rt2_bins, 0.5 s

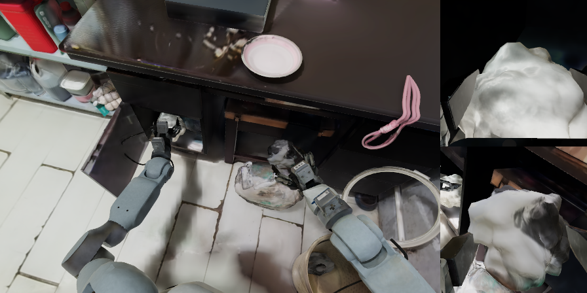R 490 35 534, 66 67 -34, 75 -55 37, 80. L 611 547 281, 88 40 -24, 42 -91 0, 86. Camera 111 81 1195, 44 18 -88, 39 -92 0

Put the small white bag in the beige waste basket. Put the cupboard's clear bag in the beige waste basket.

0 106 42 140 111 153 123 155 128 126 129 128 128 116 0
